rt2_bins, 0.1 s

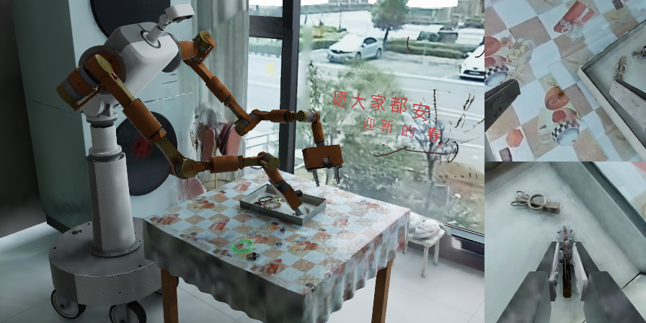R 593 67 24, 42 33 -85, 62 -79 0, 10. L 676 232 95, 33 -41 -85, -78 -63 0, 84. Camera 999 -1677 881, -32 88 -34, 94 34 0

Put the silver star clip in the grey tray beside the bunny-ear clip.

0 128 128 127 128 128 128 229 128 128 128 128 128 128 0
